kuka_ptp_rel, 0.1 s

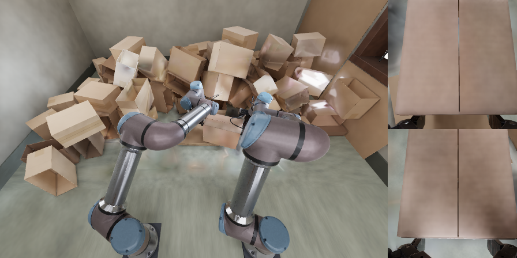R joints 69 -66 99 -122 -78 90, 629 -317 197, 7 19 -98, 94 -35 0, 87. L joints 60 -43 60 -109 -102 -100, 725 -56 193, -7 -19 -98, -94 35 0, 88. Camera -100 6 1046, 66 2 -75, -1 -100 -3

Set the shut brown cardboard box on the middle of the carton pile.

R: PTP_REL {A1 0.54, A2 0.23, A3 -0.31, A4 -0.04, A5 0.00, A6 0.56}
L: PTP_REL {A1 0.42, A2 0.09, A3 -0.22, A4 0.22, A5 -0.01, A6 0.43}
